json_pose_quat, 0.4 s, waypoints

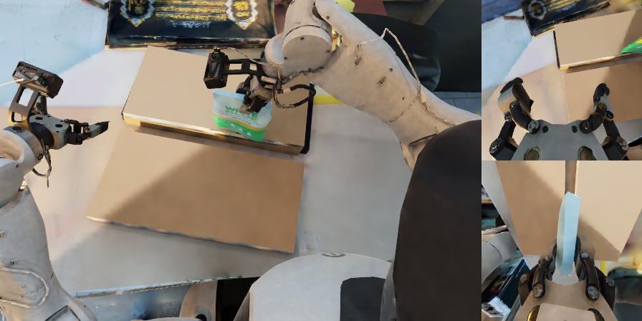R 477 95 275, 4 31 -95, 98 -18 -2, 27. L 457 454 268, 77 -28 -58, -36 -93 -3, 120. Camera 100 194 868, 37 -13 -92, -6 -99 11
{"right": {"position": [0.477, 0.095, 0.275], "rotation": [0.111, -0.758, -0.632, -0.117], "gripper": 0.027}, "left": {"position": [0.457, 0.454, 0.268], "rotation": [0.072, 0.871, -0.171, 0.455], "gripper": 0.120}}

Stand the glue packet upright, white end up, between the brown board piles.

{"right": {"position": [0.483, 0.095, 0.279], "rotation": [0.107, -0.768, -0.621, -0.111], "gripper": 0.000}}
